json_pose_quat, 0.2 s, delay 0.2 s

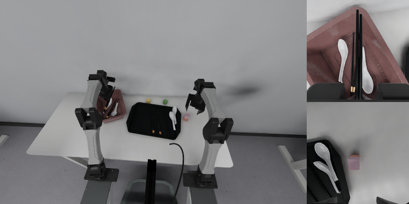R 401 -271 166, 17 -2 -98, -31 -95 -4, 74. L 467 358 156, 30 0 -95, -12 -99 -4, 9. Camera -100 -10 883, 62 2 -78, 6 -100 2
{"right": {"position": [0.401, -0.271, 0.166], "rotation": [0.004, -0.984, 0.157, -0.088], "gripper": 0.074}, "left": {"position": [0.467, 0.358, 0.156], "rotation": [0.009, -0.986, 0.064, -0.153], "gripper": 0.009}}

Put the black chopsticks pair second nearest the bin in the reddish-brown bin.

{"left": {"position": [0.470, 0.365, 0.106], "rotation": [0.000, -0.992, 0.067, -0.108], "gripper": 0.000}}
